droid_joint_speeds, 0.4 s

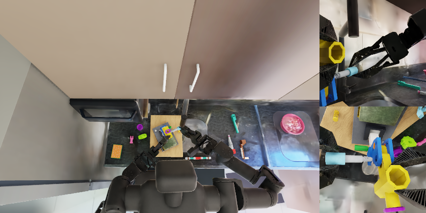R joints -1 -67 37 -131 35 8 16, 403 -99 173, 59 64 -49, 44 25 86, 24. L joints 32 23 -15 -128 -84 -20 5, 331 -14 225, 70 -71 2, 2 -1 -100, 40. Camera 77 58 1347, 39 -1 -92, 0 -100 1

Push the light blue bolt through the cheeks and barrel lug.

[0.00, 0.00, 0.00, 0.00, 0.00, 0.00, 0.00, 1.00, -0.02, 0.02, -0.03, 0.08, -0.02, 0.02, 0.07, 1.00]
